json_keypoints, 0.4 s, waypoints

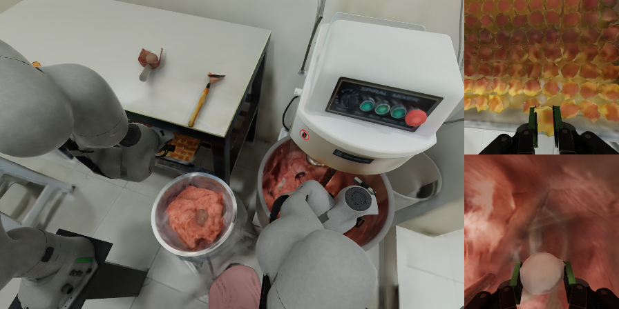R 424 -404 452, 27 -23 -93, -56 -83 4, 50. L 492 370 544, 46 12 -88, 2 -99 -12, 21. Camera 40 -43 1353, 51 12 -85, 24 -97 0
{"right": {"points": [391.2, -376.0, 563.9, 443.6, -374.5, 450.3, 404.5, -432.9, 453.3]}, "left": {"points": [437.0, 356.0, 649.4, 492.3, 350.1, 541.1, 491.6, 390.6, 546.2]}}

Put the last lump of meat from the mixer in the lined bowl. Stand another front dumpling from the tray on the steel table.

{"right": {"points": [384.2, -373.9, 572.9, 433.3, -370.6, 458.0, 395.8, -429.0, 461.4]}, "left": {"points": [433.9, 356.4, 656.5, 489.2, 350.2, 548.2, 488.6, 391.3, 553.4]}}
